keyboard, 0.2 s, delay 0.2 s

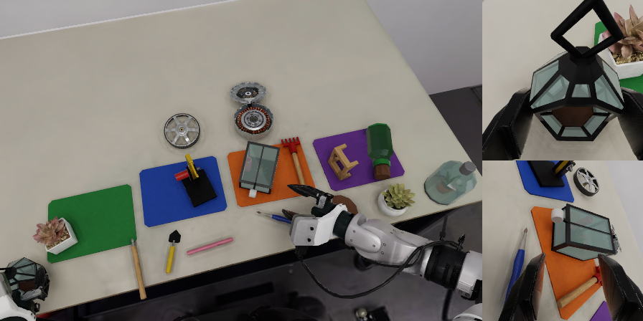R 97 636 262, -75 36 56, 17 -71 68, 50. L -402 663 118, -35 51 79, 92 0 40, 64. Camera 712, 0 88 48, 100 0 0

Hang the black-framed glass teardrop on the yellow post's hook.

L> d15 r13 k2 l1 x41
